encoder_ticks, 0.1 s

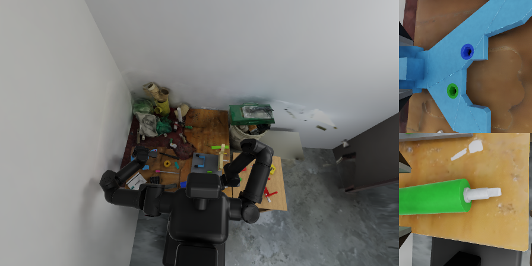R joints 67 -164 -24 -138 96 -15 22, 182 -101 87, -3 28 -96, -100 -10 0, 64. L joints -13 71 -41 -103 -43 43 -78, 341 534 80, -3 46 -89, -99 -15 -5, 52. Camera -85 14 1424, 47 2 -88, 9 -100 2
2815,186,1778,482,3144,1878,2294,64,1896,2857,1576,874,1557,2542,1164,52

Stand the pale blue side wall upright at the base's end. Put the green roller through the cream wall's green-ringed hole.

2817,152,1758,489,3142,1853,2285,64,1896,2857,1576,875,1557,2542,1164,52
